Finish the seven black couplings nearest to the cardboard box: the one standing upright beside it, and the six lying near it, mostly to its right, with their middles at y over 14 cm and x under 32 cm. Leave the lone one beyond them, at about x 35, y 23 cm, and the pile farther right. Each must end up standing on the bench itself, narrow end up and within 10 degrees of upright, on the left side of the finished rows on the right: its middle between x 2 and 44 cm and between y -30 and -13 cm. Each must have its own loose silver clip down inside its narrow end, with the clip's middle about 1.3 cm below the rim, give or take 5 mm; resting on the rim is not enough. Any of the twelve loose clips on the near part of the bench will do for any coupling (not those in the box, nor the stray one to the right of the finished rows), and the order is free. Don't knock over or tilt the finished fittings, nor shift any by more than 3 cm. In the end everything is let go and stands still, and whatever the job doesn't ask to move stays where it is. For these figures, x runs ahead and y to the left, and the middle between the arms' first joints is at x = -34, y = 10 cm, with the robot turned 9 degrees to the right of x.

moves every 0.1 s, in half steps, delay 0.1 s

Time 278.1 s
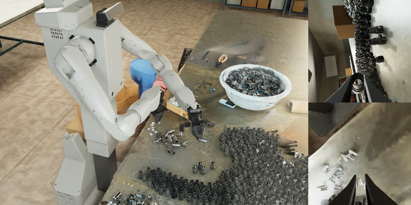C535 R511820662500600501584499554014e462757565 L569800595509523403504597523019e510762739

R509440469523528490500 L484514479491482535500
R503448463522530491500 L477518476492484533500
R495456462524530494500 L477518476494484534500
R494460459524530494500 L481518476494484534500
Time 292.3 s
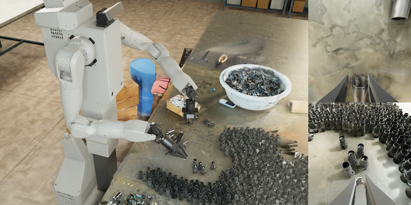C535 R548809571578548460455499411014e402793621 L561826663498598479400500509030e507752765

R521470495498506489500e512502481 L499500502500500500494
R533472491496502488500 L498500499500500500494
R537470486496502488500
R538468491498502489500
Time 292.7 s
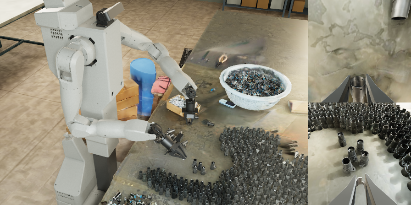C535 R548812572576548457452499412014e402793621 L561826663498598479400500509024e507752765

R534466494498502489500 L499488502500500500495
R532464495496502488500e518500475 L499480502500500500507
R528462494496502488500e513500471 L502474501
R522462487498500489500 L504482501
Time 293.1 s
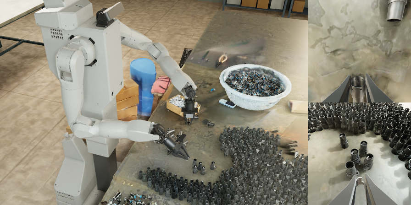C535 R552813574576548457452499412014e405793620 L560825663498598479400500510023e507752766

R516460476496504488500 L506484502
R515458484496504488500 L504482500
R514458490498502489500 L502480501
R514458490498502489500e505500481 L504478500
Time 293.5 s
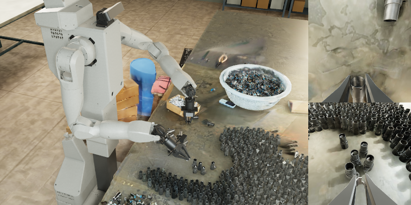C535 R553814572576548457452498413014e405793618 L559822663498598479400500510023e507751767

R513458488498502489500e504500478 L506478502
R511466489497500492500 L504484501e497502501
R505480491 L504492501e496504499
R502494501 L505496498
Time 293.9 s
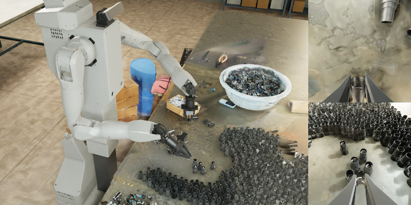C535 R554810571578545456451499413014e405793616 L560819663498598479400500510023e508750767

R501498503
hold
hold
hold
